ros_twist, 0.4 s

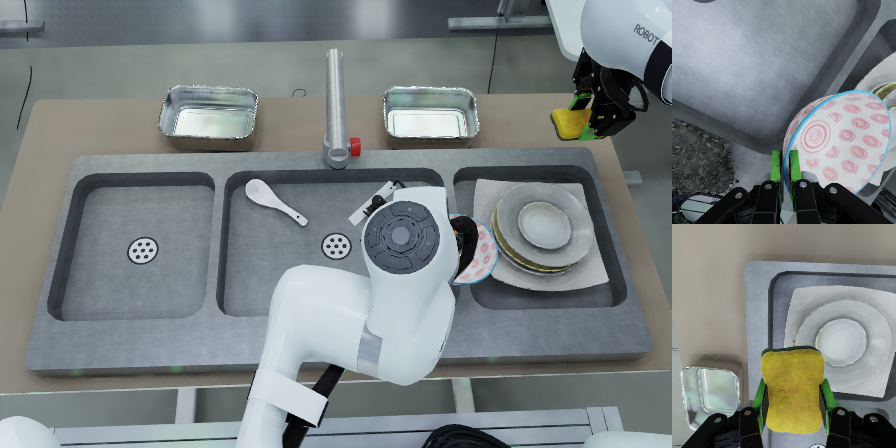R 515 -406 233, 0 -1 -100, -100 -8 0, 44. L 309 -170 135, 29 -29 -91, 61 -68 41, 5. Camera -4 4 878, 48 -3 -88, -4 -100 2

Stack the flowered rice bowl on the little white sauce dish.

right_twist: {linear: {x: 0.000, y: 0.000, z: 0.000}, angular: {x: 0.00, y: 0.00, z: 0.00}}
right_gripper: {position: 0.005}
left_twist: {linear: {x: 0.048, y: -0.138, z: 0.016}, angular: {x: 0.03, y: 0.01, z: -0.09}}
left_gripper: {position: 0.000}
